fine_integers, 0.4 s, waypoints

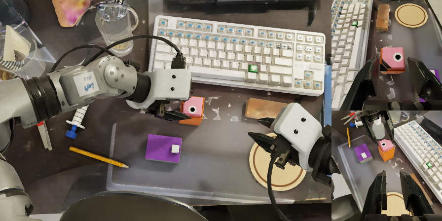R 226 -137 144, 35 69 -63, 89 -45 0, 21. L 268 -18 84, 2 -77 -63, -100 -3 0, 45. Camera 100 0 729, 23 3 -97, 14 -99 0
22556,-13740,14369,-21270,-13010,-10021,2096,26815,-1758,8371,17201,-16736,8169,4527

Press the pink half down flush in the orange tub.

22540,-13717,14358,-21256,-13007,-10018,2048,26757,-2302,10482,16774,-16729,8441,4646
